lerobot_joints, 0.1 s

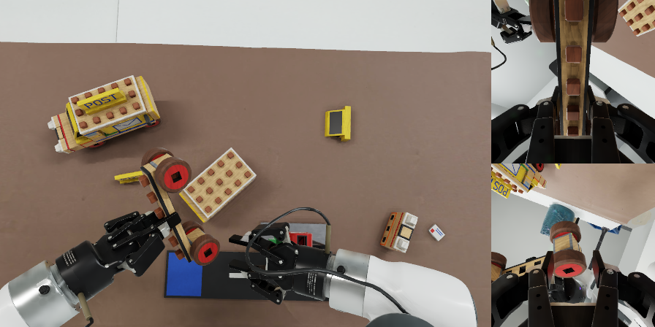R joints -20 -36 47 -144 103 117 50, 381 14 301, 17 89 -42, -93 1 -36, 46. L joints -1 -41 -25 -151 -104 139 -127, 445 125 350, 56 -76 -33, 39 59 -71, 32. Camera 450 10 878, 15 -2 -99, 0 -100 2
{"right_j1.pos": -19.7, "right_j2.pos": -36.1, "right_j3.pos": 47.4, "right_j4.pos": -143.9, "right_j5.pos": 103.3, "right_j6.pos": 117.5, "right_j7.pos": 50.2, "right_grip.pos": 53, "left_j1.pos": -1.2, "left_j2.pos": -41.1, "left_j3.pos": -24.9, "left_j4.pos": -151.0, "left_j5.pos": -103.6, "left_j6.pos": 139.3, "left_j7.pos": -126.9, "left_grip.pos": 36}

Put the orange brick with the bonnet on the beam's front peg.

{"right_j1.pos": -17.8, "right_j2.pos": -41.4, "right_j3.pos": 40.9, "right_j4.pos": -148.7, "right_j5.pos": 100.5, "right_j6.pos": 112.8, "right_j7.pos": 51.3, "right_grip.pos": 23, "left_j1.pos": 0.8, "left_j2.pos": -34.9, "left_j3.pos": -30.0, "left_j4.pos": -143.2, "left_j5.pos": -95.8, "left_j6.pos": 143.2, "left_j7.pos": -131.0, "left_grip.pos": 0}
